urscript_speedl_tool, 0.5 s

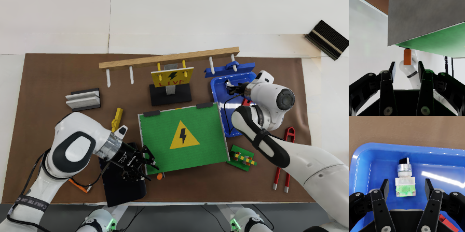R 333 804 277, -13 89 44, 96 0 28, 59. L -69 630 -126, 71 45 -54, 60 0 80, 45. Camera 866, 2 99 15, 100 -2 0

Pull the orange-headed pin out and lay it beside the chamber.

speedl(in_tool([-0.040, 0.088, -0.182, 0.00, 0.00, -0.01]), a=5) # right
rq_move(83) # right
speedl(in_tool([-0.001, 0.000, 0.037, -0.01, 0.01, 0.02]), a=5) # left
rq_move(126) # left
